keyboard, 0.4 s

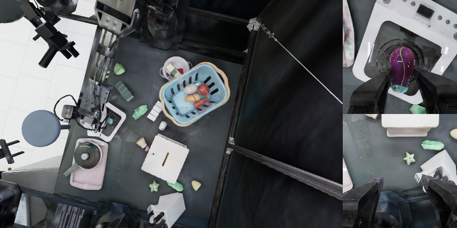R -129 524 -321, 16 91 39, 92 0 -39, 57. L -297 695 6, -24 97 -10, 8 12 99, 30. Camera 758, 0 100 4, 100 0 0

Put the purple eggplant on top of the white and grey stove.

L> d1 r3 s3 k1 q1 j1 x30
